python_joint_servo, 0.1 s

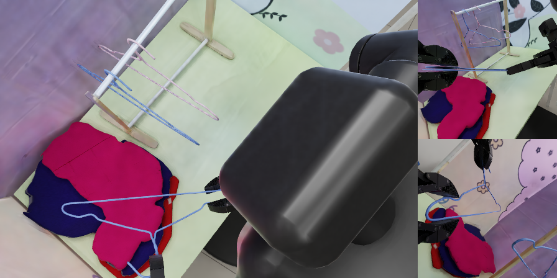R joints 48 -22 35 -108 -23 -22 22, 124 72 229, 61 79 -8, 59 -52 -62, 45. L joints 76 7 65 -150 -63 -63 0, 140 245 355, 62 -52 -59, -27 56 -78, 9. Camera 127 76 1012, 11 -16 -98, -82 -58 0
right.servo_j([0.832, -0.389, 0.620, -1.890, -0.395, -0.385, 0.381])
right.gripper.move(0.045)
left.servo_j([1.332, 0.127, 1.138, -2.619, -1.105, -1.108, -0.003])
left.gripper.move(0.009)

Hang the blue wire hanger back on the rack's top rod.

right.servo_j([0.834, -0.390, 0.618, -1.890, -0.396, -0.385, 0.378])
right.gripper.move(0.000)
left.servo_j([1.334, 0.125, 1.140, -2.620, -1.107, -1.113, 0.001])
left.gripper.move(0.051)
